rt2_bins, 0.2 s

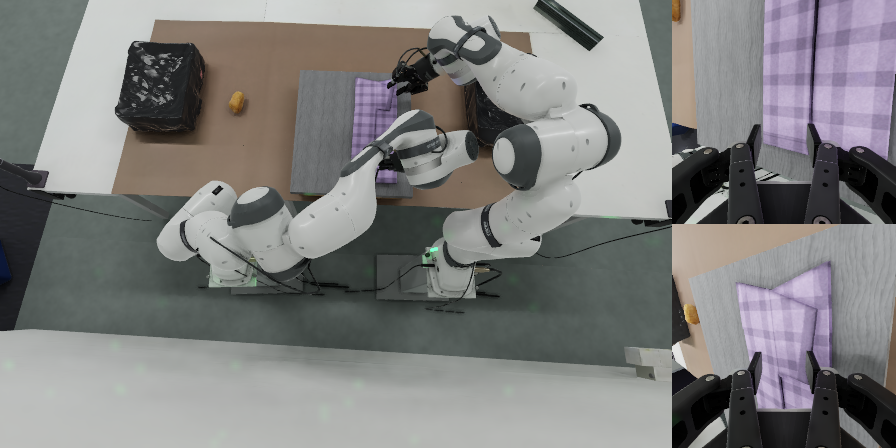R 523 -155 148, 1 64 -77, -9 -77 -64, 45. L 231 -97 153, 21 56 -80, 3 -83 -56, 46. Camera -221 8 1101, 25 1 -97, 5 -100 0

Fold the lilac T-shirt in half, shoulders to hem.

0 129 118 147 129 127 138 125 131 122 147 116 124 117 123
